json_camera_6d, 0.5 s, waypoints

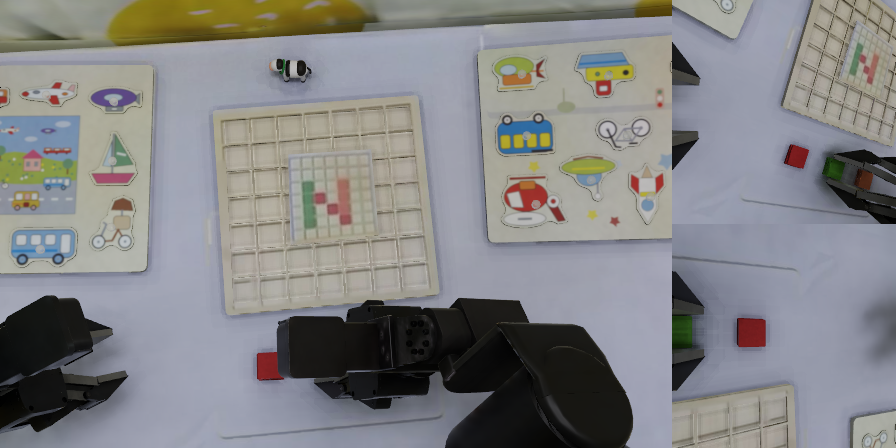R -4 134 798, -50 23 84, -5 -97 23, 27. L -218 125 757, 47 1 88, 38 90 -21, 35. Camera 837, 0 -23 -97
{"right": {"position": [-0.004, 0.134, 0.798], "rotation": [-0.864, -0.071, -0.498, -0.053, -0.972, 0.230], "gripper": 0.027}, "left": {"position": [-0.218, 0.125, 0.757], "rotation": [0.797, -0.435, -0.418, 0.380, 0.900, -0.212], "gripper": 0.035}}

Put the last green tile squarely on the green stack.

{"right": {"position": [-0.003, 0.131, 0.786], "rotation": [-0.864, -0.072, -0.498, -0.053, -0.971, 0.231], "gripper": 0.035}, "left": {"position": [-0.218, 0.125, 0.757], "rotation": [0.798, -0.434, -0.419, 0.379, 0.901, -0.211], "gripper": 0.035}}
